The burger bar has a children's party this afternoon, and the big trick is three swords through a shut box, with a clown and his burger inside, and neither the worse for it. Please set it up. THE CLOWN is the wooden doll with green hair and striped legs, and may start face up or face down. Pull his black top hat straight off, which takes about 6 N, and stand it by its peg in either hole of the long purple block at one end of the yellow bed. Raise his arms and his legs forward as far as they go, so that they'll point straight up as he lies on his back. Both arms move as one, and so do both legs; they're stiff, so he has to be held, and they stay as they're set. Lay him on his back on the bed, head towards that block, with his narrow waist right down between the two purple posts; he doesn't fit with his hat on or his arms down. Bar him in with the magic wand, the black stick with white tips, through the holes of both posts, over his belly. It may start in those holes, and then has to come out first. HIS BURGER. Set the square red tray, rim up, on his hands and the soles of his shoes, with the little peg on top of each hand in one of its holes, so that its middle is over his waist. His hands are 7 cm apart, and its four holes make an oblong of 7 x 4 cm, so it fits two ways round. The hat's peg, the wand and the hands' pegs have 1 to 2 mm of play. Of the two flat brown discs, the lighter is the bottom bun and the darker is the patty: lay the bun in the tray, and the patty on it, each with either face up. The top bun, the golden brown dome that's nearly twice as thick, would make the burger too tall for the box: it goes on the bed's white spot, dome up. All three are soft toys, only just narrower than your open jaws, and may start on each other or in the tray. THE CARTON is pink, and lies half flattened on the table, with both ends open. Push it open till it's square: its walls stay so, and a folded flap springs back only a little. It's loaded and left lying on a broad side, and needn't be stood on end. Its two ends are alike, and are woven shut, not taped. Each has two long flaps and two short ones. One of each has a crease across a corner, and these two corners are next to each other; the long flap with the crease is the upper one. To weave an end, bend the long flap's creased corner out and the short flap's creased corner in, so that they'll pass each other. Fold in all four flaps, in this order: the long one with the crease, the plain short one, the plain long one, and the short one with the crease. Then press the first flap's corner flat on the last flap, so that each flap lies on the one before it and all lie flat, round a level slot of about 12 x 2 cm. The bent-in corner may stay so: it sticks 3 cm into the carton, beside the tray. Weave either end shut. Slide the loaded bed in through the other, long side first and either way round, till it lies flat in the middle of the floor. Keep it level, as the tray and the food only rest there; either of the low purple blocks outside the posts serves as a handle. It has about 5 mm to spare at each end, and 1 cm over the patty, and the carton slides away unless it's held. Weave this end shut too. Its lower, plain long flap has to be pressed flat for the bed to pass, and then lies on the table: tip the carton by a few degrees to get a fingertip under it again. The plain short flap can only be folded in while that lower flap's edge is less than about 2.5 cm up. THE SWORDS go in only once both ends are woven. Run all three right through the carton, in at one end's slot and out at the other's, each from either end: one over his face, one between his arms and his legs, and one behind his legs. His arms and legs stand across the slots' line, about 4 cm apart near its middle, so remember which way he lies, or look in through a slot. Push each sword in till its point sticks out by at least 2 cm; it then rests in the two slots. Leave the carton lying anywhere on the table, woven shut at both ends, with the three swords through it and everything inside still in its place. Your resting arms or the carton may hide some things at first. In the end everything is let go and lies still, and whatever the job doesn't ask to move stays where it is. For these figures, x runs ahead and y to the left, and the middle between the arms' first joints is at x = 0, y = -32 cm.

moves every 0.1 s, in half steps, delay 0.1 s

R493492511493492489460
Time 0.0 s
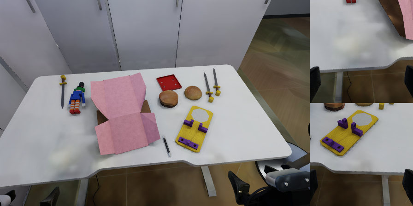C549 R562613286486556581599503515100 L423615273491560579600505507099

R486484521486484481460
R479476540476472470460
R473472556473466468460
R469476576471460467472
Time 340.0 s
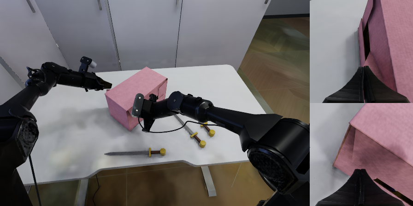C549 R481631344439571534518470594000 L450621376565562544569475432000

L509542465505514486500
R498500504 L513532467503512488500
R496500506 L517524469503512490500
R496500506 L518514473502508494500
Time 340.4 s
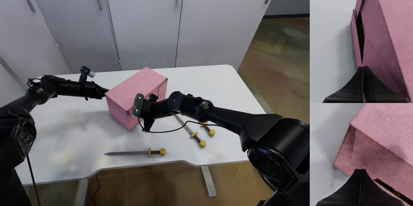C549 R481631344439571534518470594000 L451626373571557542565473429000

R496498506 L522514472500508496500
R496498506 L520514476496508498500
R496498506 L516514479496508498500
R496498506 L516514481494508499500
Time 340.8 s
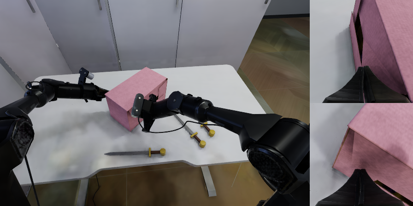C549 R481631344439571534517471594000 L451626372571554544565474428000

R497498508 L516514481494508499500
R497498508 L516514481494508499500
R498498506 L516514481494508499500
R506498499 L505514490494508499500
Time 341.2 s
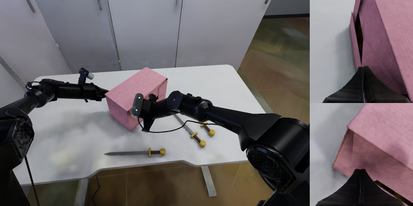C549 R480631344439572533517471594000 L451626372571554545565474428000

R515498491 L496512500494508499500
R515500489 L494510501496506500500
R517498485 L487508509
R517496485 L481508514
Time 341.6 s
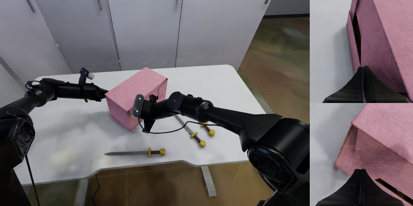C549 R481632343439572533517471594000 L451626371573554542562473426000

R517496487 L479506516
R517496491 L479504516
R514496495 L474500520
R512496497 L472498524
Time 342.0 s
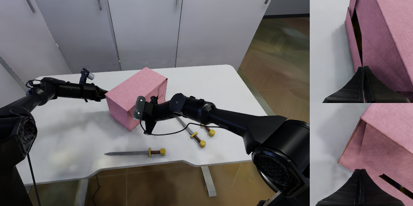C549 R482632342438572533516471594000 L451628372574555539560472425000

R510496497 L470496526
R510496497 L472496522
R508496499 L476496518
R504498500 L481496514
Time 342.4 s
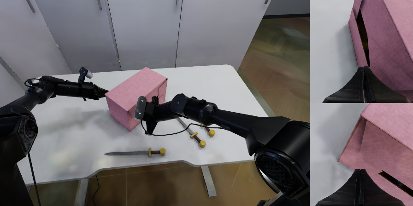C549 R483631341438571534517471594000 L449628373574555538560472425000

L483498513
L483496513
L483496513
L487498511
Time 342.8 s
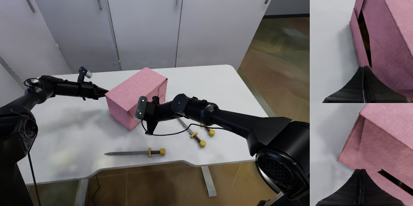C549 R484631342439571534517470594000 L448627374574555539560472425000

L491500507
L496500506
L498500504
hold
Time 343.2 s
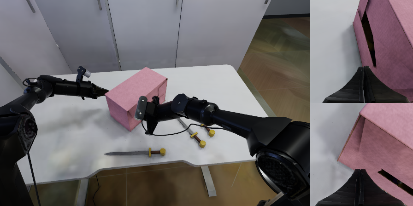C549 R484631342439571534517470594000 L447627375574555540561472426000

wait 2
R494500505 L507500491
R487500511 L516498481
R483498517 L520500474
R478500518 L524496472
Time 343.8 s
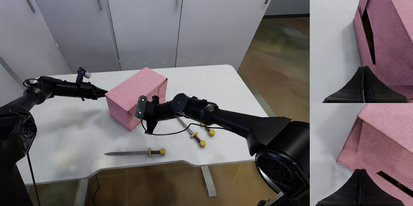C549 R483630343438571535518470594000 L447628373573556540562471427000

R483506513 L524498474
R486508505 L524500478
R490508501 L519500486
R490508501 L519498488
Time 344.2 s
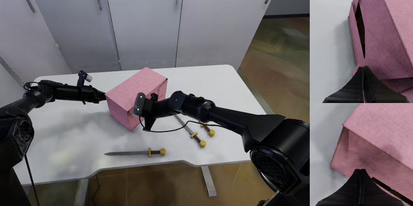C549 R482630345438570535519470593000 L448629370572556541563472428000

R490508501 L523498484
R490508501 L524500482
R490508499 L528500478500506498500
R488506499 L532502475498508496500
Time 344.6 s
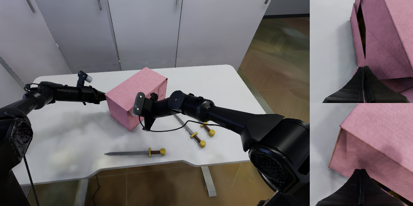C549 R481630345439570535519470593000 L449629370571556543565473429000

R490506499 L532500475498508496500
R490506499 L528498480500508496500
R490506499 L525496484500506498500
R490506499 L523496486500506498500
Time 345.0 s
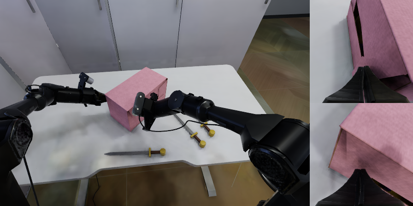C549 R481630345439571535519470593000 L450630368571556542564472428000

R490506499 L521496488500506498500
R492504499 L521496488500506498500
R496502500 L517496489500506498500
L515496491
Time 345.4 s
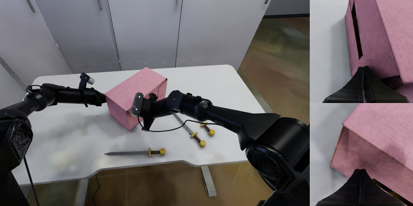C549 R481631345439571534518470594000 L451630368572556542564473428000

L515496491
L513496491
L513496493
L513496493
L511496493
L511496493
L511498493
L510498495
L508498495
L508498495
L508498495
L508498495
L508498495
L508498495
L508498495
L508498495
L508498495
L508498495
L511498493
R498500500 L511498491
L511498493
L511498493
R509498493 L498496506
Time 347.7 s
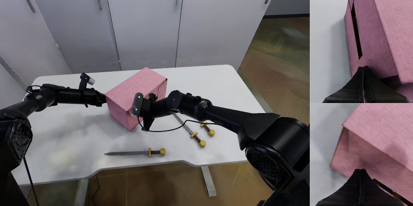C549 R480631345439571534518470594000 L451630367571556542564473428000

R519500484 L485494517
R519500484 L485492517
R521498484 L472498524
R523494486 L457504532500492502500
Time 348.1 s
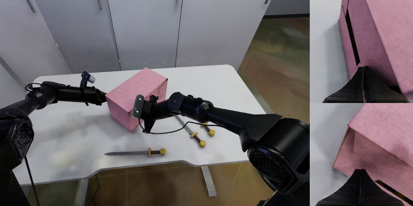C549 R481632343439572533517471594000 L453627367575554538558472424000

R525494488 L449508538500488504500
R527494488 L440510541499484506500
R523496492 L434512543499482508500
R520496498 L432514544501482508500
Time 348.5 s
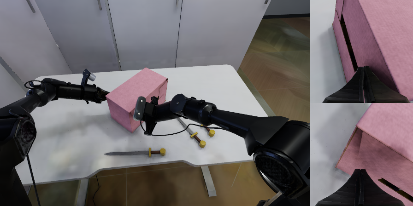C549 R482632341438571533516471594000 L455626367579552534554469422000

R518498500 L428516546501480508500
R518498500 L424518548501478508500
R516498499 L426518542501480508500
R516498499 L433516536501480508500
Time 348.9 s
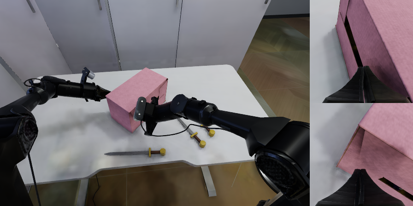C549 R483631341438571533516471594000 L453626370578552534554470422000

R514498501 L437516531501482508500
R512498503 L439514529501482508500
R508500503 L439514529501482508500
L439516529499482506500
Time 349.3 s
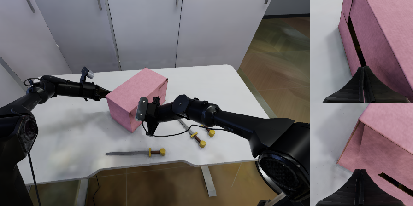C549 R484631341438571534517470594000 L451626371578553534555470422000

L450514526501484506500
L466510521501488506500
L481506514502490504500
L491502511502494502500
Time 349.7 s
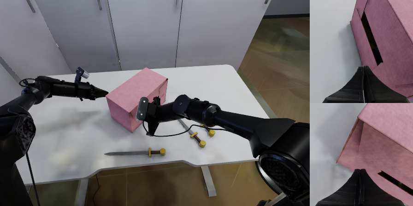C549 R485631341439571534517470594000 L446627373575554538559471425000

L496502506
hold
hold
hold
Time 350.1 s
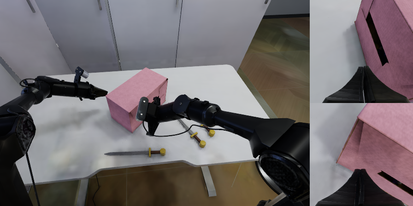C549 R485631341438571534517470594000 L445628374573555540561472426000

hold
R515500485494498498540
R531500468489494493540
R549500448481490486530
R558504431475486482511
R552506436477486484500
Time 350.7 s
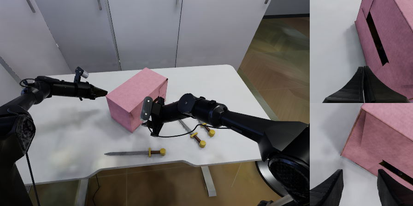C549 R490630337440574530515474595040 L445628374573555540561472426000

R554508436477486484500
R556506434475486484500
R558506435475486482500
R542506449481490486500
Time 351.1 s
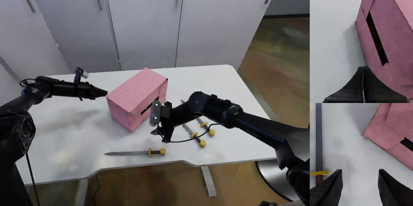C549 R498629328444581518507483598041 L445628374574555540561471426000

R538508455483492487500
R535508461485492489500
R535506463485492489500
R529506462487492491500
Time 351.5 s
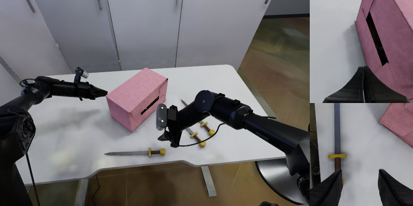C549 R504629322448585509502491600041 L445628374574555540561471426000

R525506468489494491500
R522506474489494491500
R520506476491494491500
R520506478491496493500
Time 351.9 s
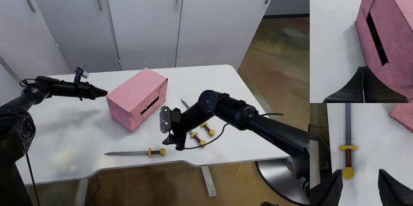C549 R507629318451587504500495600041 L445628374574555540561471426000

R520504478491496493500
R518506479491496493500
R514506481493496493500
R509506487494498496500
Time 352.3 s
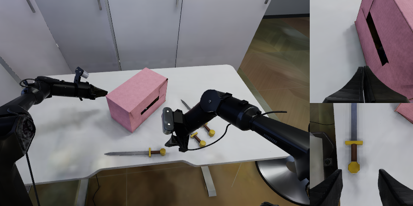C549 R509629317452587502499497600041 L445628374574555540561471426000

R509506489494498496500
R507506491494498496500
R507504491494498496500
R505504492
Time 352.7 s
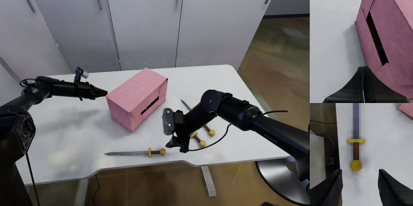C549 R510629316452588500498498600041 L445628374574555540561471426000

R502502496
hold
hold
hold
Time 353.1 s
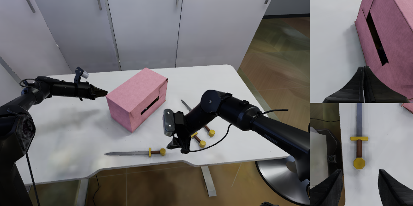C549 R510629315454589499498500600041 L445628374574555540561471426000

hold
R498522500
R496542500
R494562498
R492570499
R492550501
R490540501
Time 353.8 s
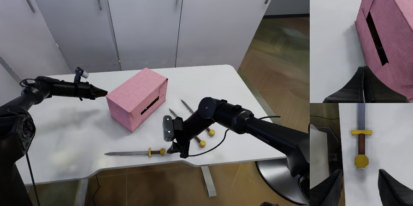C549 R511639314455589498497502600041 L445628374574555540561471426000

R488536501
R484538499
R484538499
R488526499
